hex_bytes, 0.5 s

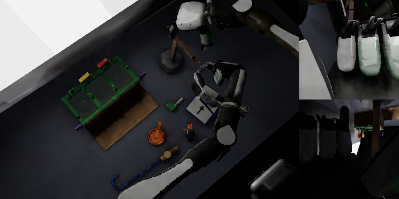R 133 1155 469, -24 78 -58, 89 -7 -46, 95, tips 25 134 70, 27 12 78, 19 75 5, 35 73 -7, 50 72 -24. L 159 1024 324, -46 73 50, 69 -6 72, 27, tips 39 -104 66, 38 -52 69, 19 -76 8, 34 -74 -5, 46 -74 -24. Camera 1218, 0 97 22, 100 0 0

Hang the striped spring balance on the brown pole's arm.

8008008008008008000008008008008008008008008008008008008008008008008C28188A38037FC801FFF800800800800800800800800800800800800800800800
